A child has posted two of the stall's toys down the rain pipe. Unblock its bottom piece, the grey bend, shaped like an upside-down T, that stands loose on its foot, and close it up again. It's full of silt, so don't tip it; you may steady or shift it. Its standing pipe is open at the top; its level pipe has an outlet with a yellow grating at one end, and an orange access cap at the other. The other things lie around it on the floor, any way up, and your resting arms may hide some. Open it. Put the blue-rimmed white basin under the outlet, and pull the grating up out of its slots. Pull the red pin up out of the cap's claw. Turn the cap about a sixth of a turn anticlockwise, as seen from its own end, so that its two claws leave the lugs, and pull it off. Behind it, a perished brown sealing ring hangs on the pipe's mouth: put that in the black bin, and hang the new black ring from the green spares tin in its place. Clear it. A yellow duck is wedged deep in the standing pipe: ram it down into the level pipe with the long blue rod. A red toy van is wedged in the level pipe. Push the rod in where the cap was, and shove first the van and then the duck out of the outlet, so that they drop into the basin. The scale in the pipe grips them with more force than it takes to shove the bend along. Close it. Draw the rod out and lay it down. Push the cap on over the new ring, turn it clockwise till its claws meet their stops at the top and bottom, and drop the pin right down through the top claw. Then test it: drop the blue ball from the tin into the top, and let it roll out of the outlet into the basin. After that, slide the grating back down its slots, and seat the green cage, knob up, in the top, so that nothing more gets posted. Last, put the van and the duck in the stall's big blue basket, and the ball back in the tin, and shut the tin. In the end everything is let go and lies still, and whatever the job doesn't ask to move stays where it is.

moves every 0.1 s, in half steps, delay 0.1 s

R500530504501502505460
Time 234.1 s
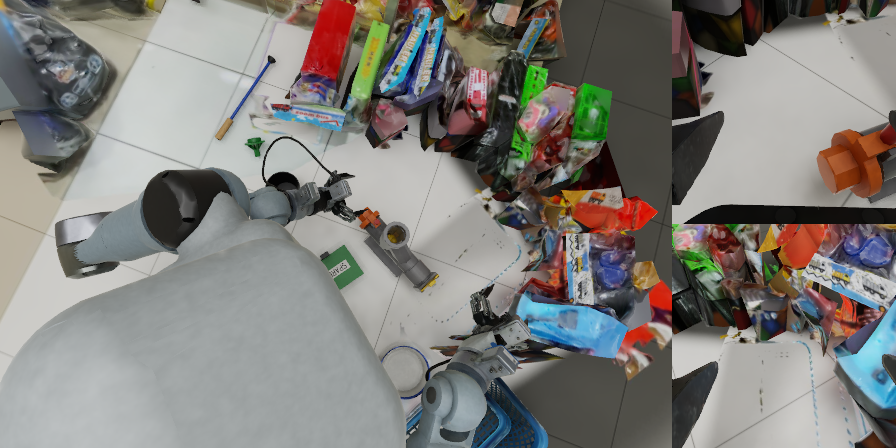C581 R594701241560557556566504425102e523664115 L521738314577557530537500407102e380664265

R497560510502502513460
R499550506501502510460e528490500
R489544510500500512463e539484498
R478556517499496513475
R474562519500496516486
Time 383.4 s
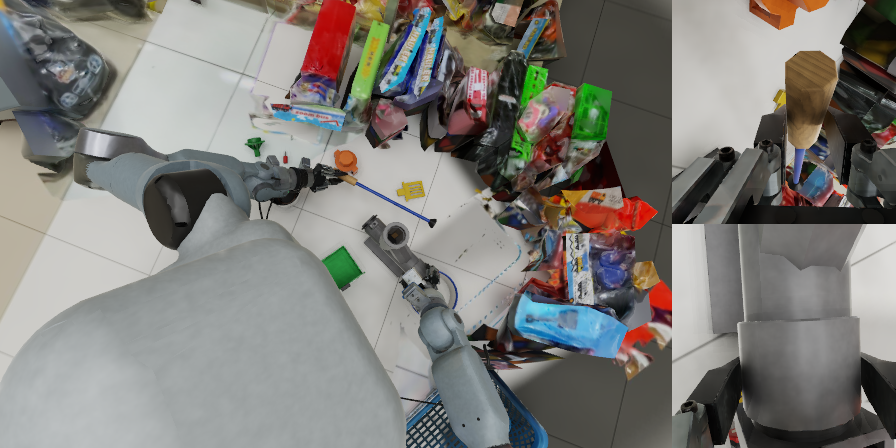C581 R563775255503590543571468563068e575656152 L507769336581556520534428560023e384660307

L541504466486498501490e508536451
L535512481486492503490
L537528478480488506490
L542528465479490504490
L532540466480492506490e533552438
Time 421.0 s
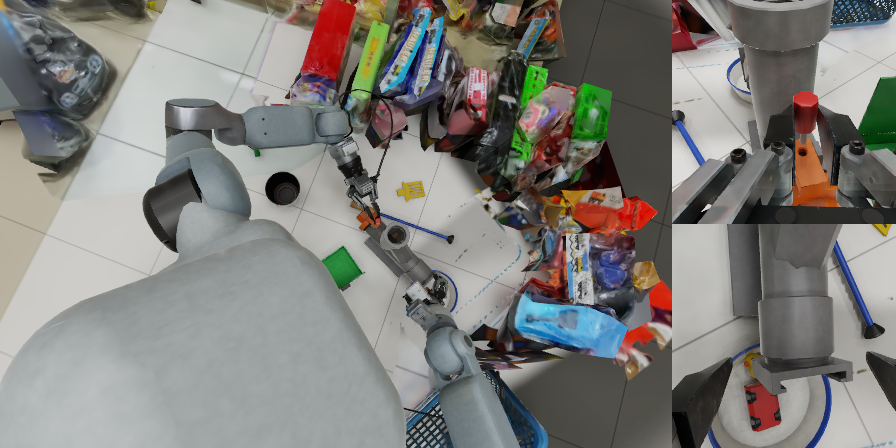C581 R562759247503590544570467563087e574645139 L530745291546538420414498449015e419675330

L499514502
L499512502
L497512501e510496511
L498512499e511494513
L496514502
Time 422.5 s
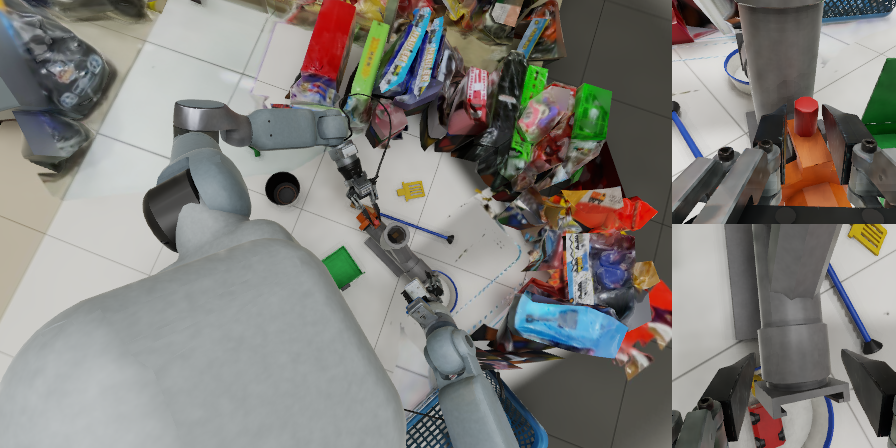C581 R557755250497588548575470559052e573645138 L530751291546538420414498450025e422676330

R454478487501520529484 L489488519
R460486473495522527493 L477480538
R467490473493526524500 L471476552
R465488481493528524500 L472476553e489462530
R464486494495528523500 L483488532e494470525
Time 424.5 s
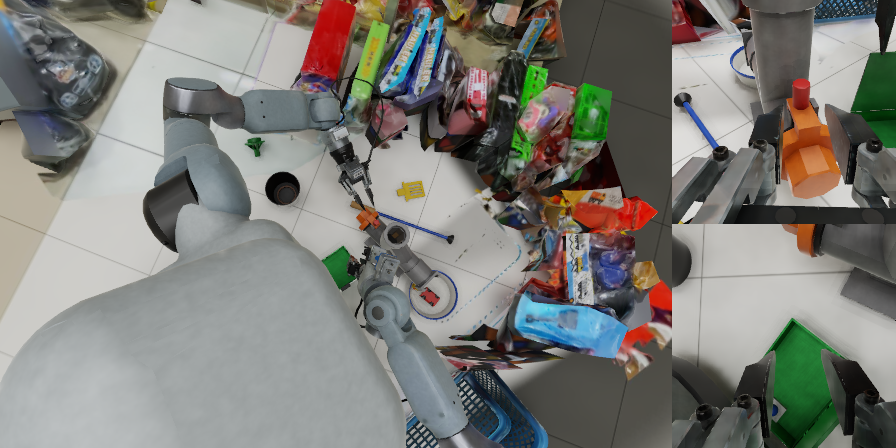C581 R507752265478590538590534473032e566672159 L524746301546538420414498450027e420668337

R452538506478514510500
R455530508483512509500e498520562
R455534501480512509500e504512568
R457544493473512507500 Le502492508
R467534496481508505500 Le502490508
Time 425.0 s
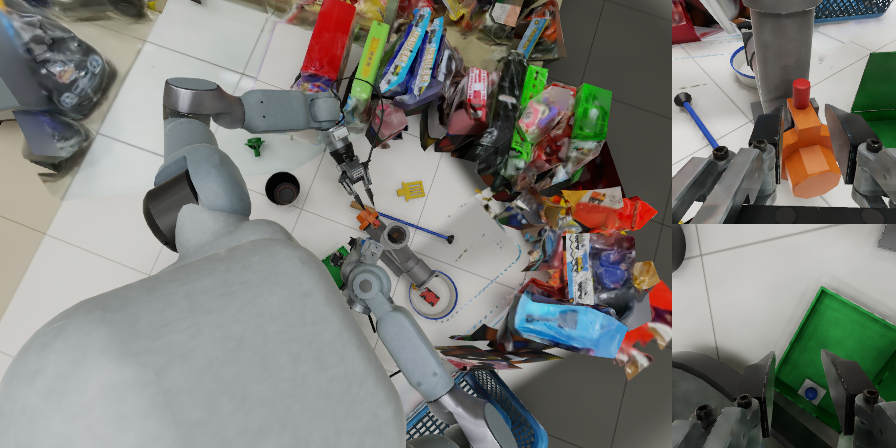C581 R495759267473593524583535457032e565678175 L524746301546538420414498450027e420668337

R470534491478508505500
R468544483468512506500e486514562
R467548480466514505500e486510569
R483550474467512501500
R493546470465512500500
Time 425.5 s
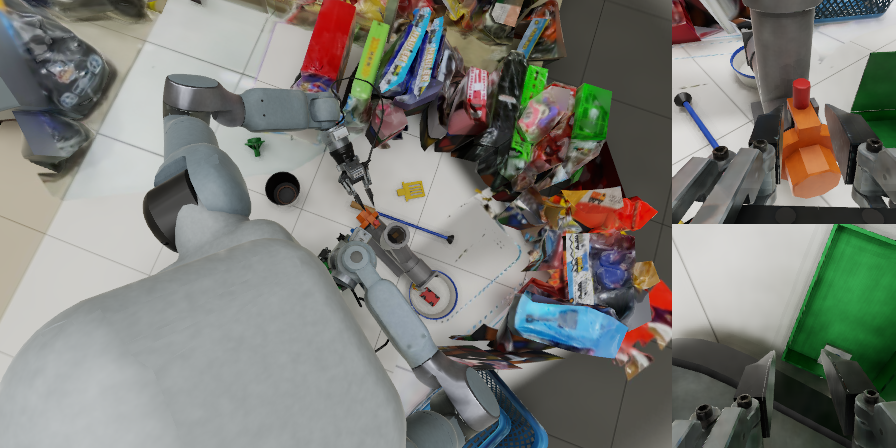C581 R486768264469595503577527442032e560683189 L524746301546538420414498450027e421667338

R493540473468512502500
R499528483478508501500e501494540
R504522481481506500500e510486538
R510520483482506499500
R510520483483506497500
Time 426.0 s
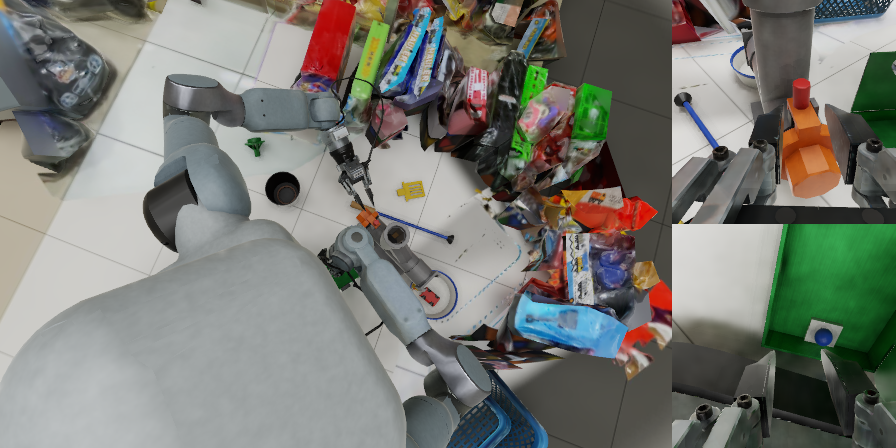C581 R484775258466593483572514432032e558683199 L524746301546538420414498450027e421667338

R507514485487506499500e505490526
R502510489491504499500e511486525
R512510491490502497500
R507510488489504498500
R507510488489504498500
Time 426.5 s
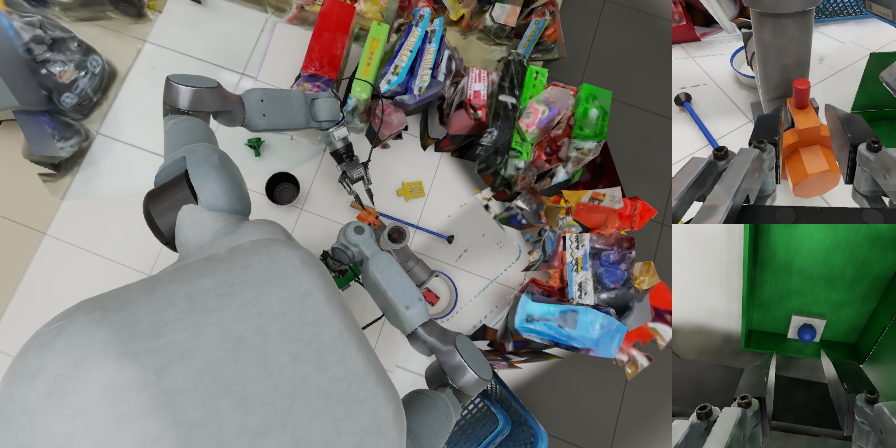C581 R485777255466591475569506428032e558682204 L524746301546538420414498450027e421667338

R505508491491504499500
R499504497
Re503496507
Re504496505
hold
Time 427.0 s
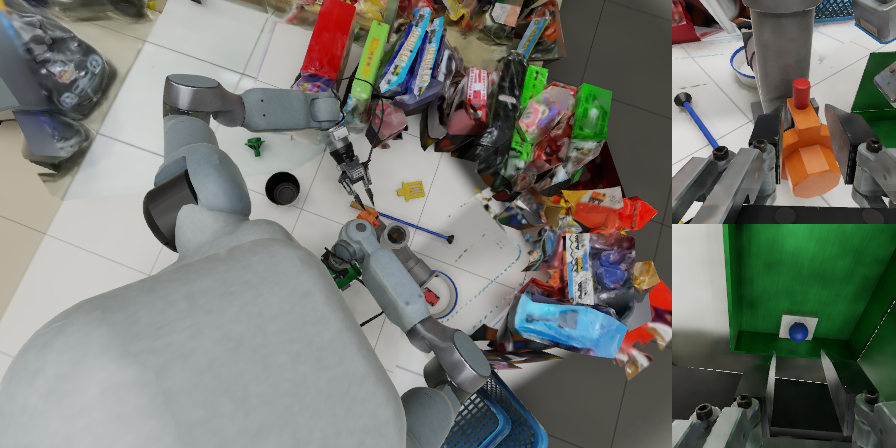C581 R486778254466590471568502427032e557682205 L524746301546538420414498450027e421667338

hold
hold
R496518491
R490532485
R489526484
R489522487
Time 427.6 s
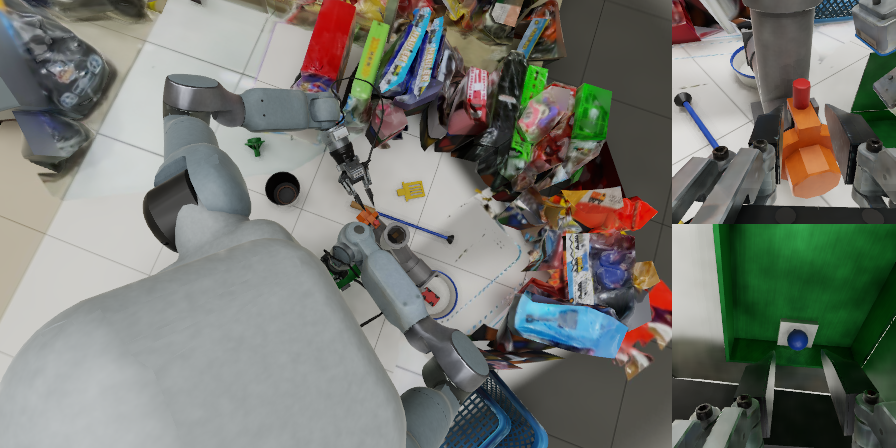C581 R485782253466590472568502426032e557683205 L524746301546538420414498450027e421667338

R490522489
R489524487
R492516490
R494512494
R493512496
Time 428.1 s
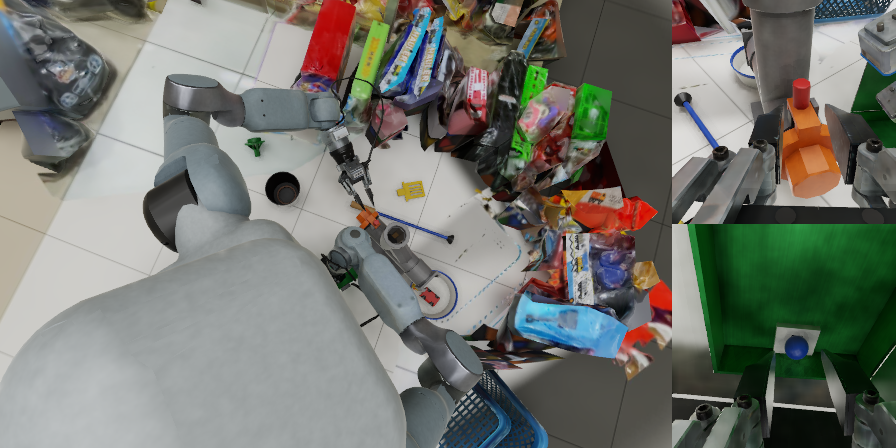C581 R483786251466590471567502426032e555684204 L524746301546538420414498450027e421667338

R492514493
R492514493
R494514491
R494510494
R496504495
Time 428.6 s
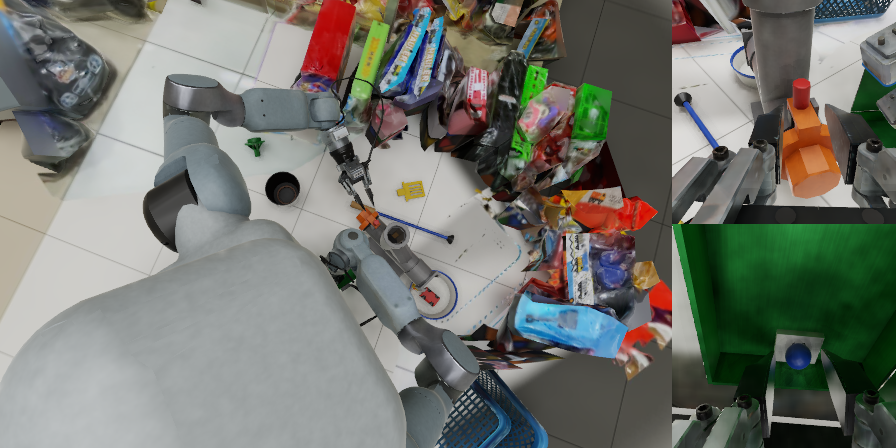C581 R482789250466590472567502426032e553685204 L524746301546538420414498450027e421667338

hold
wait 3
R498500499500498500495
R498500499500498500495
R497500501500500500490
R500500500500500500490
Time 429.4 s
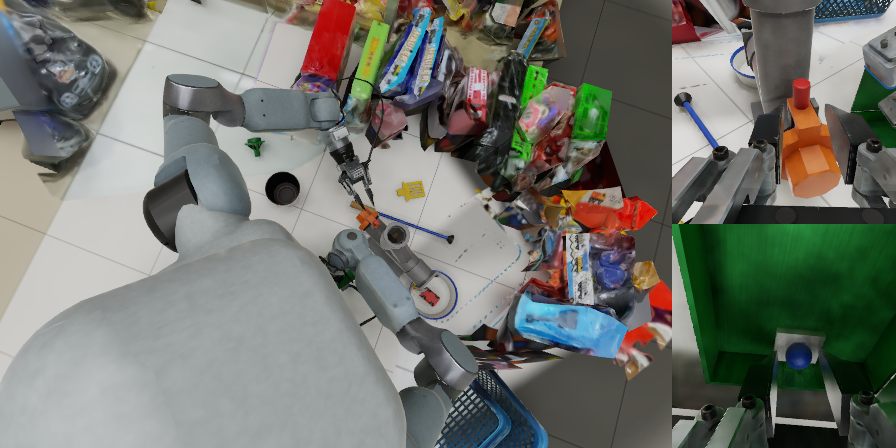C581 R482790250466590471568502427027e553685204 L524746301546538420414498450027e421667338

R500500500500500500490
R500500500500500500490
R500500500500500500491
R500500500500500500492
R500500500500500500495
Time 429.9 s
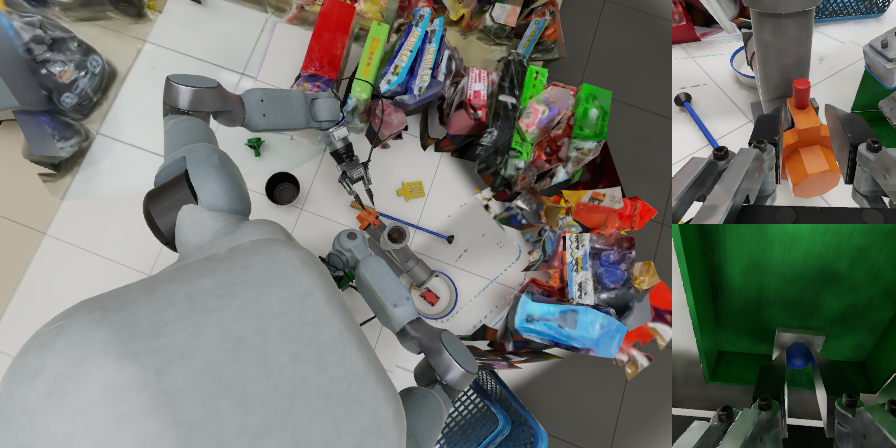C581 R482790250466590471568502427017e553685204 L524746301546538420414498450027e421667338

R500500500500500500495
R500500500500500500505
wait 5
R500474500
R500448500
R511426513505496499500
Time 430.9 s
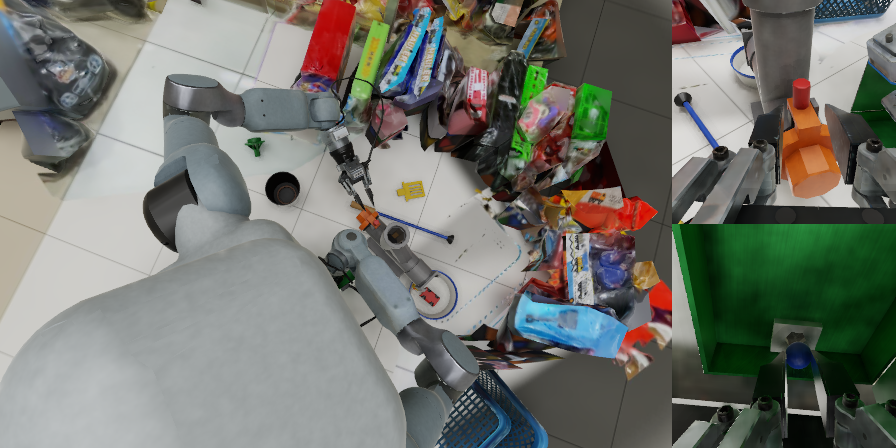C581 R482787249467589470568501427017e554684204 L524746301546538420414498450027e421667338

R524416522508492498500
R539410535515486495500
R555410545520480494500
R560410548523478493500
R560410548521478492500
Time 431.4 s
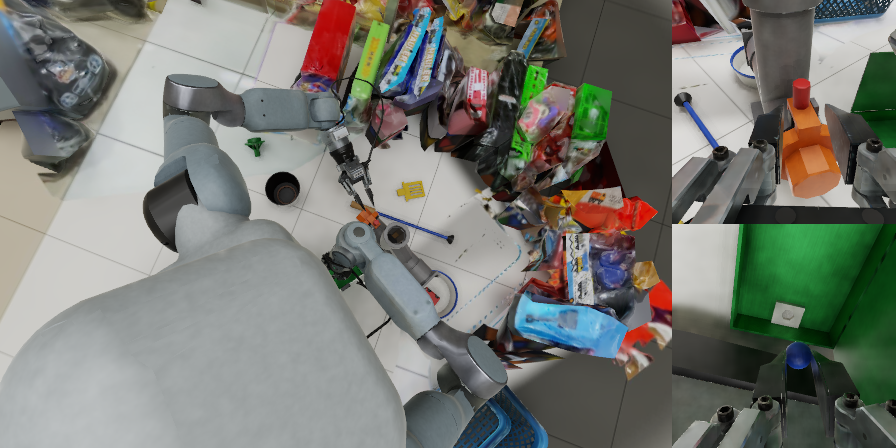C581 R490766255473593477576506436017e564676204 L524746301546538420414498450027e421667338

R558408547521478492500e562416528
R560408548521478492500e566404530
R568410546523476488500
R562410544522476490500
R559408545521476492500e549402511
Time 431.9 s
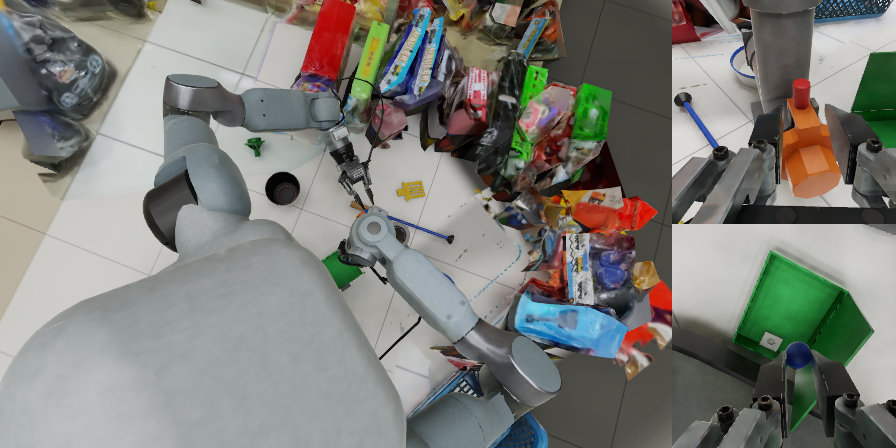C581 R505745265483598490588511454017e578658208 L524746301546538420414498450027e421667338

R561408546521478492500e548390510
R567410543521478489500
R563412543521478489500
R564438541522476490500e529418475
R566466533524476491500e527428463
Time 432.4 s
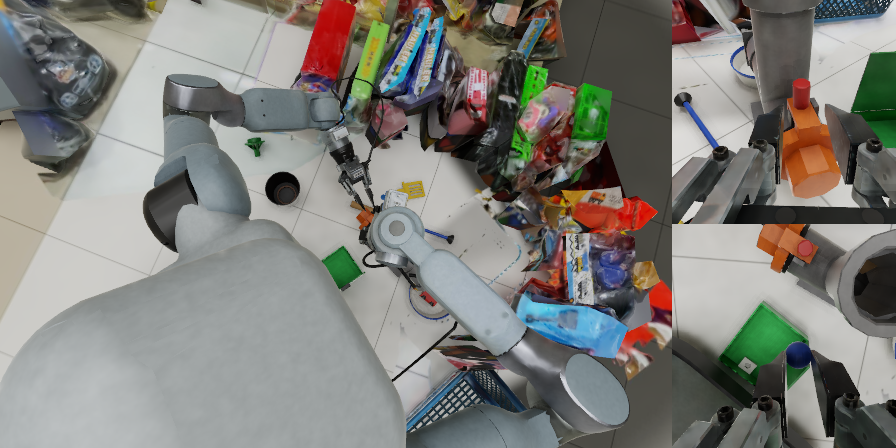C581 R519724275490599506596511476017e587637207 L524746301546538420414498450027e421667338

R551486512514484492500
R539504505510488495500
R535512507512486496500e509472473
R537518501509488496500e509462477
R534512502508490495500
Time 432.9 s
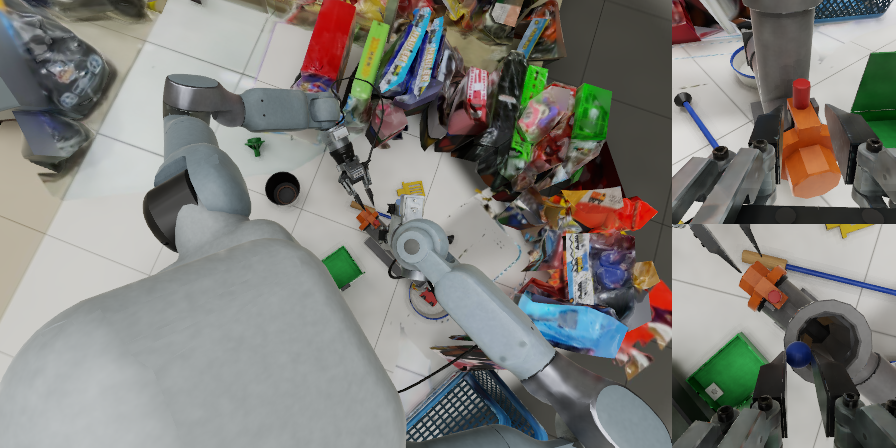C581 R531723279494598519599508492017e591627199 L524746301546538420414498450027e421667338

R522514499505494496500
R513518498e502470508
R505518499500498500500e502458520
R515514502
R513514501502498497500
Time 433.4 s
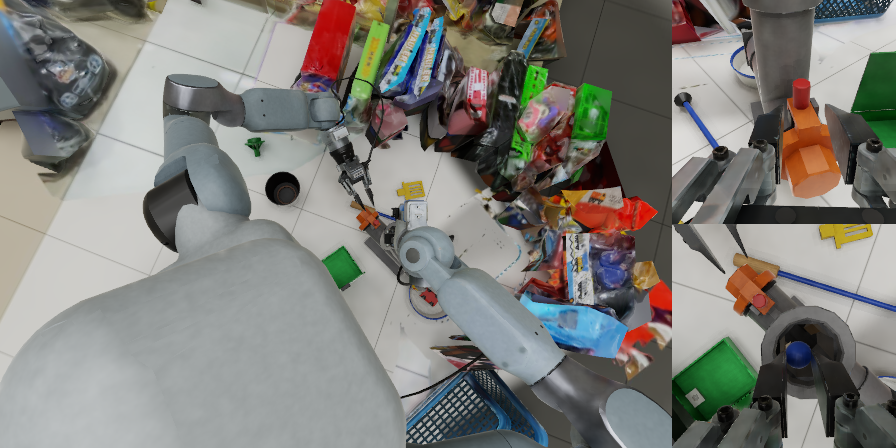C581 R535727279495597522600506498017e592621199 L524746301546538420414498450027e421667338

R507514500e499466518
R504514498e498454527
R512506500
R511502502
hold
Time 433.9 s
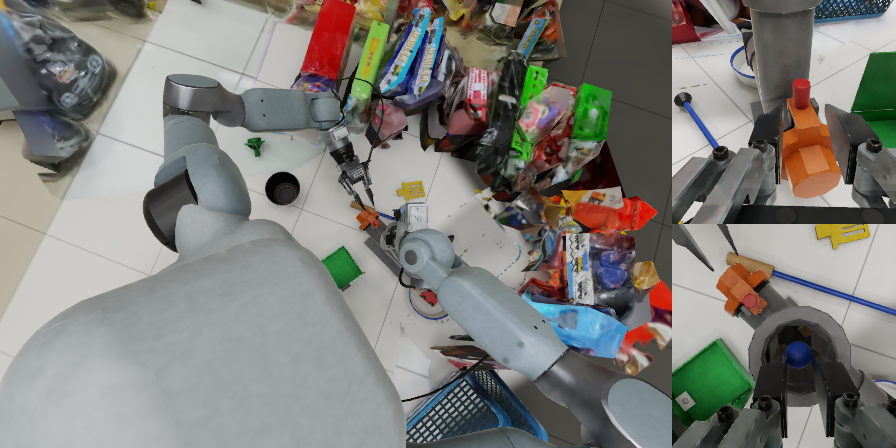C581 R536730279495597523600505499017e592616203 L524746301546538420414498450027e420667338

hold
hold
R502500501502500501514 L509508508500490500513
R502500501502500501511 L517518518500480500513
R503500499500500500508e495464520 L521528527501470503509
Re492454528 L528534535501464503500
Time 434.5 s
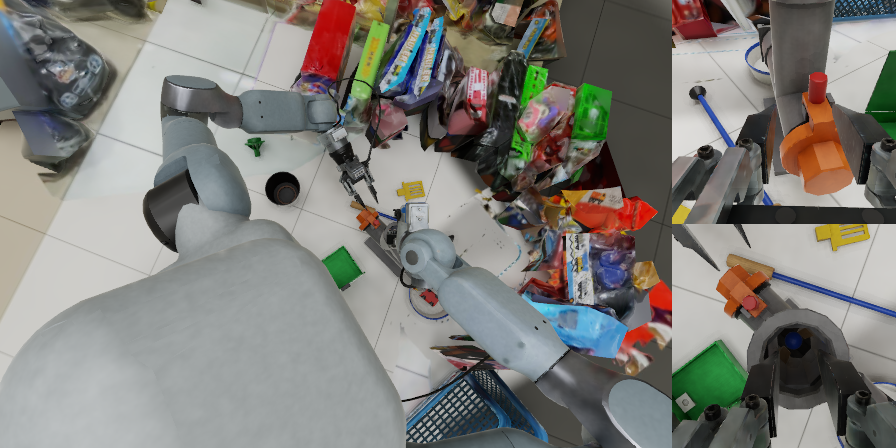C581 R536730280494597524600506499026e592615202 L527749304554538425419499441038e419667337

R506474494 L529534534499464502500
R503452490 L530534532499464502500
R505434484 L527538533499464502500
R508430479e493420473 L524538531500466500500e483526462
R507456485e491428492 L511526516499480502500e487520471
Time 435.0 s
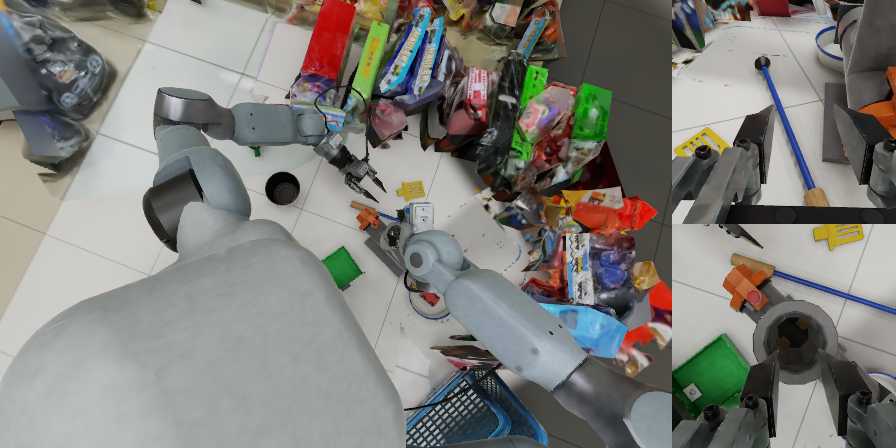C581 R537721277494597523600506498027e591603202 L536757313575538446442499418039e415670332

R519468472 L509522512499482502500
R527470451 L515524521502476501500
R530468446e491442441 L512528514500476500500
R528468447e485434444 L513530510499478502500
R534466443 L514532515500476500500
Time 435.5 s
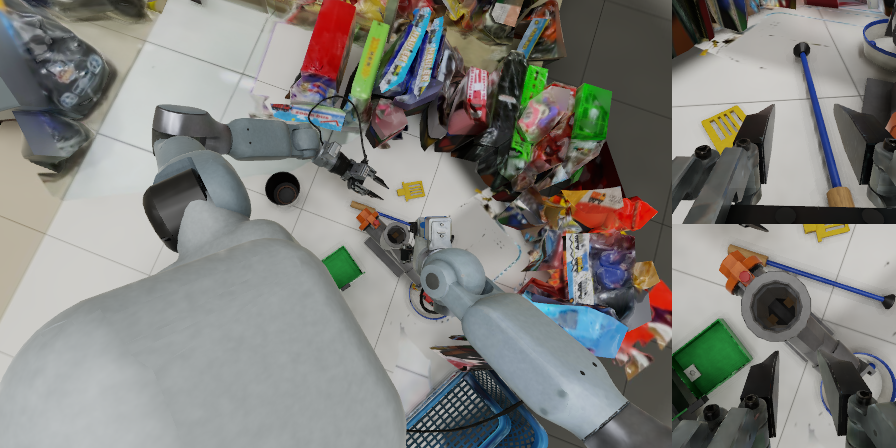C581 R542712268494597524600506499027e589589191 L540764318584539462460499408039e412674325

R536468445 L512530514500476500500
R531468444e477448430 L509534512499476502500
R530468443e469442432 L509536512501474503500
R533468445 L507536511501476503500
R534468443 L506536506499476502500
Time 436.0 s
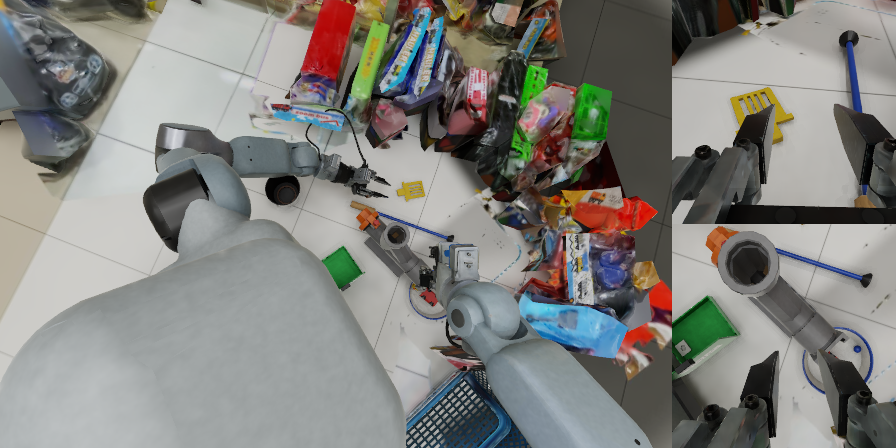C581 R551704254495597524600506499027e584576173 L544771322590539482481499402039e412680318

R532466442e459460421 L507538511500474500500
R531468449e453456434 L506538506500476500500
R534468448 L504538505500476500500
R531472449 L503536507499478502500
R524476456e456472450 L501534503499482502500
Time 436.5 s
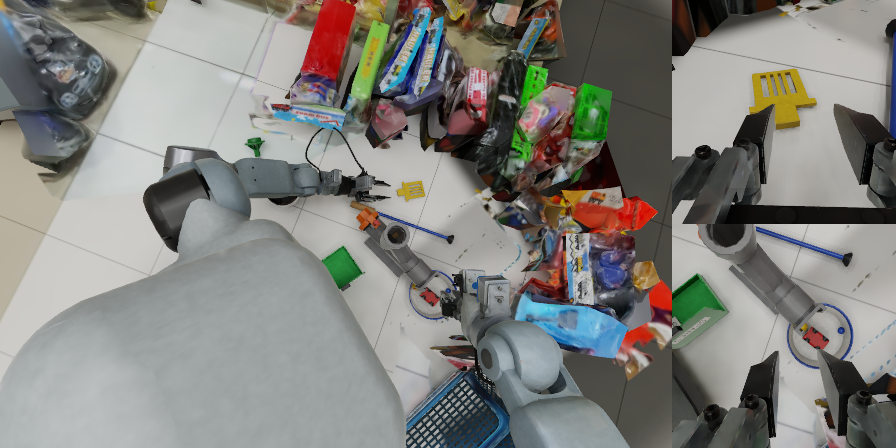C581 R559696241495597523600506499027e575570154 L546780325592539502503499400039e414686308

R518480466e457460474 L501526505502484501500
R514488480 L500514504500490500500
R509490485 L499510502500494500500
R508490484e471466501 L499514506500492500500
R510490483e467454513 L502514501500492500500
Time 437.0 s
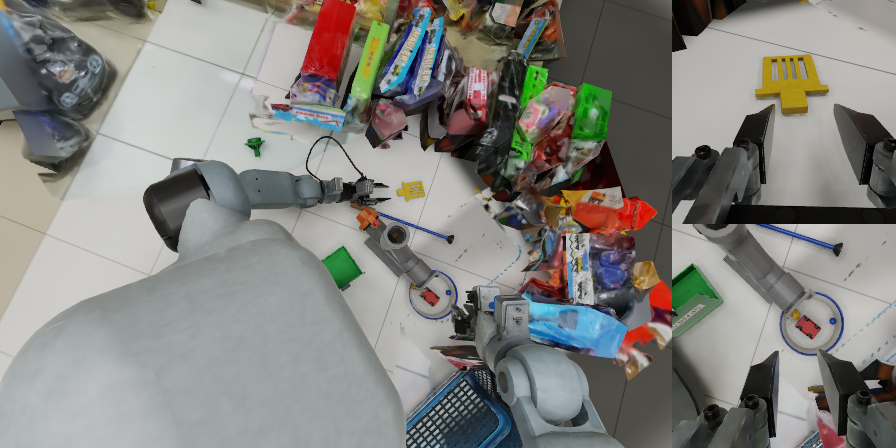C581 R563692234495597524600506499027e567565147 L547785326591540512513499401039e416689303

R511492481 L502510501500494500500
R509492485 L501508503500494500500
R506492490e474464517 L501508503
R506494490e470452531 L501508503500496500500
R509494485 L501508505500494500500
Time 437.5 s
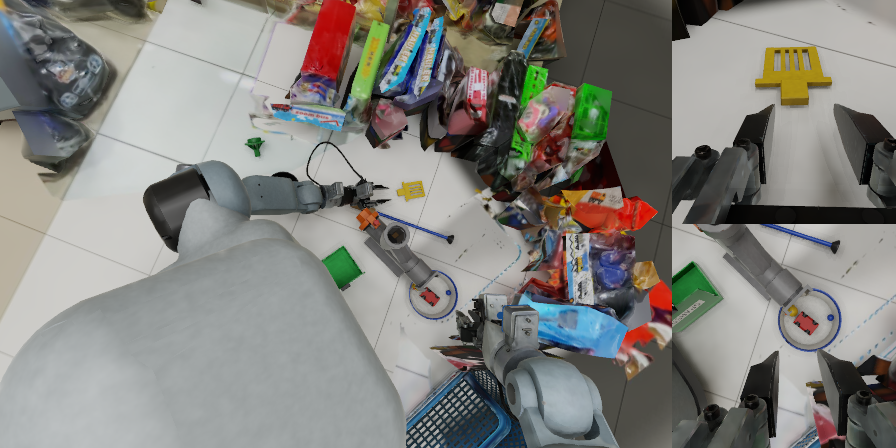C581 R564690231494597524600506499027e561556149 L547788326590540516518499402039e418691300

R506496490 L502506501
R504498498e485478521
Re488478523
R502500497
hold
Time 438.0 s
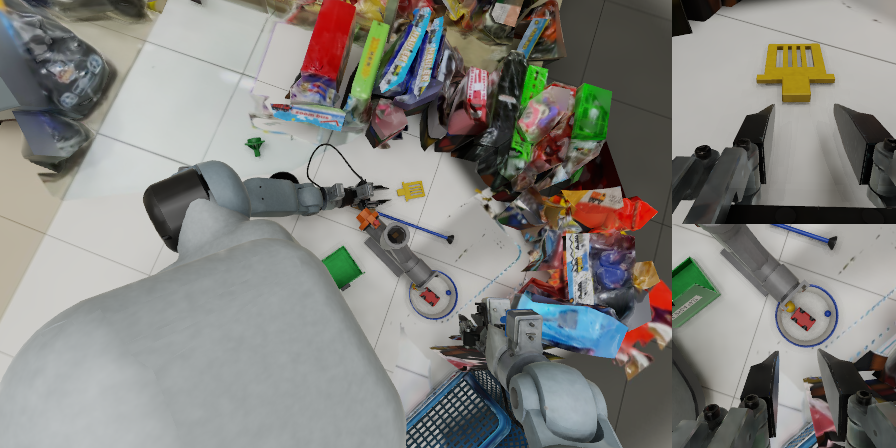C581 R565690230495597523600505499027e557551154 L547789326590540518520499402039e419692299

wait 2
L515506507500500504500
L527512509500500507500
L525506508
L520510502499500502500
L516516500
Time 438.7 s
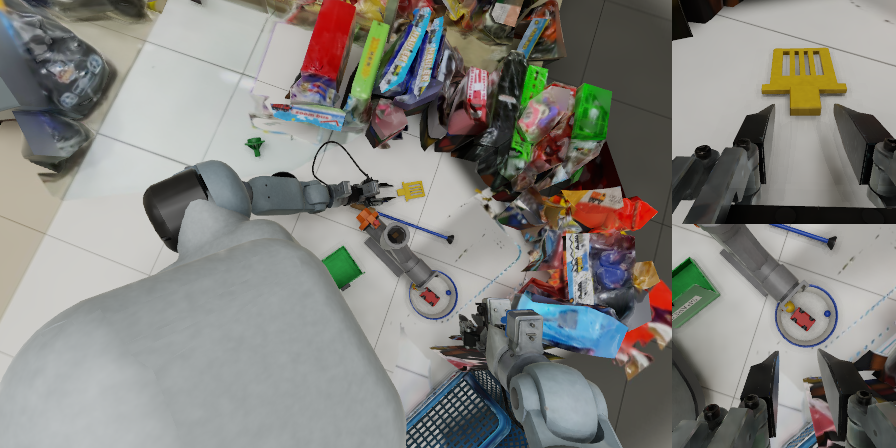C581 R565690230495597524600505499027e557551154 L551790328589542519521500402039e422693300

L517514499498500503500
L511510497
L509508496
L511508497
L513510498
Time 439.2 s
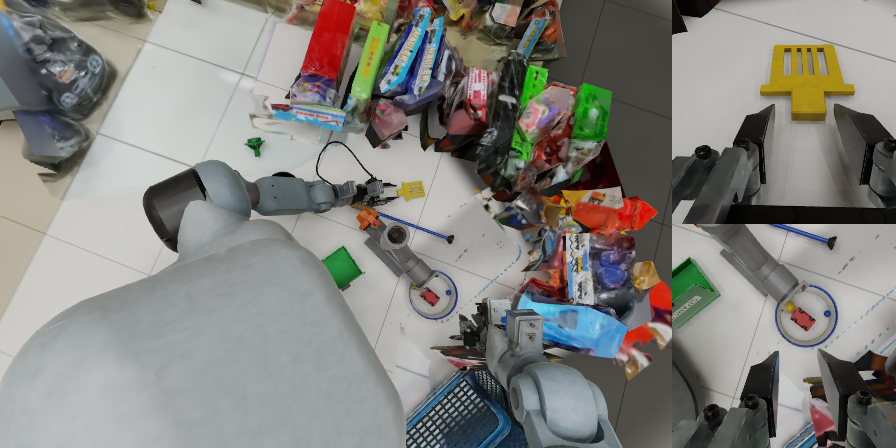C581 R565690230495597524600505499027e557551154 L555792329588543519521500402039e426694299

L513510498
L509508496
L505504496
L501504494
L500502493
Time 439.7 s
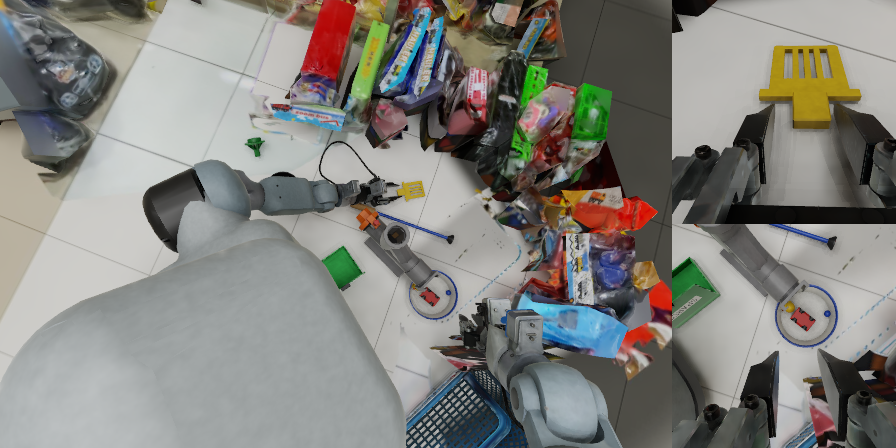C581 R565690230495597524600505499027e557551154 L557793330588544519522500402039e428695299

L500502493
L500502493
L501500494
L501500494
L500502493
L499502495
L501500494
L501500494
L499502495
L499502495
L501502494500502500461
L501502494500502500461
L499500495500502500472
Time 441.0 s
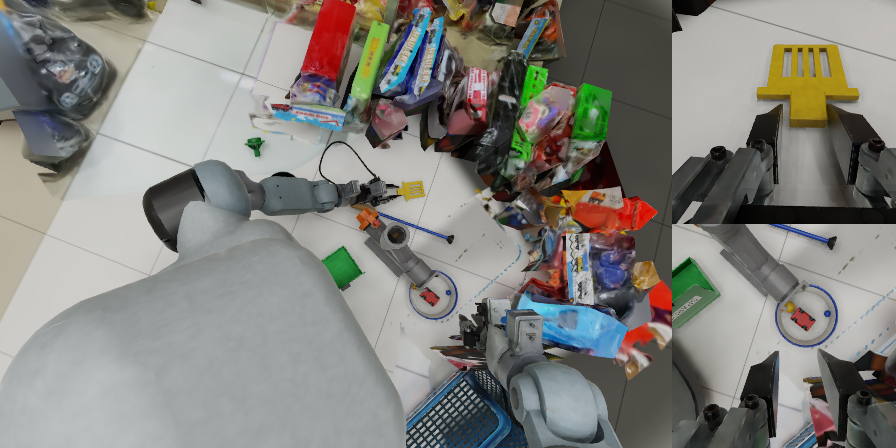C581 R565690230495597524600505499027e557551154 L557793330588543519521500402026e429695299

L499500495500502500477
L500500493500502500477
L500502493500502500477
L499502495
L498502496
L500500496
L500500496
L500472496
L500446496
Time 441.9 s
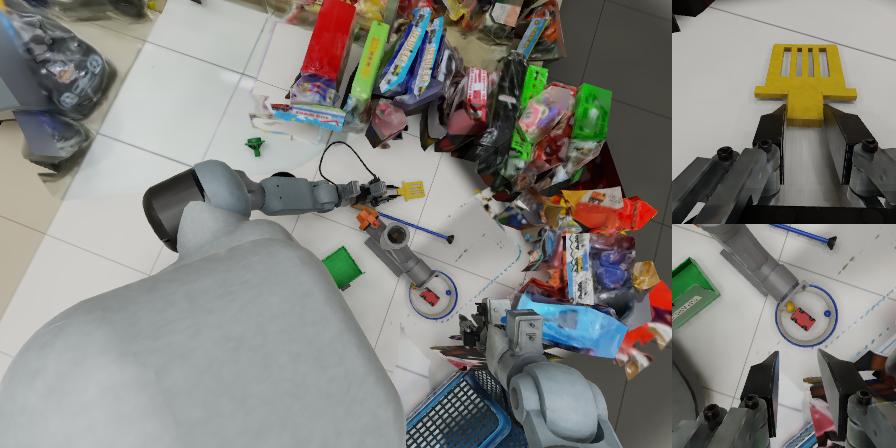C581 R565690230495597524600505499027e557551154 L557793329588544519521500402024e428695300

L523424488508510498490
L546416481514518497490
L563420473518526497490
L571428468523530497490
L573432467524532496490
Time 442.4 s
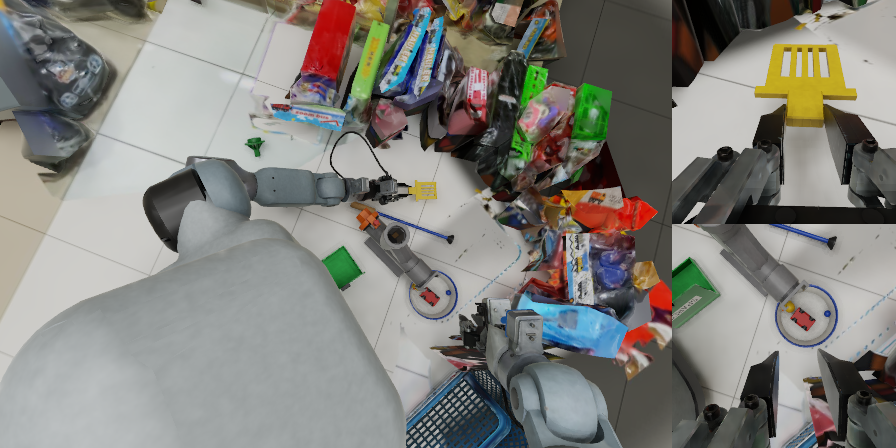C581 R565690230495597524600505499027e557551154 L565776325590542511507511401024e424691306

L570434465524532496490
L564442464523532497490
L560444459523532497490
L555450456524530498490
L548454455523530500490
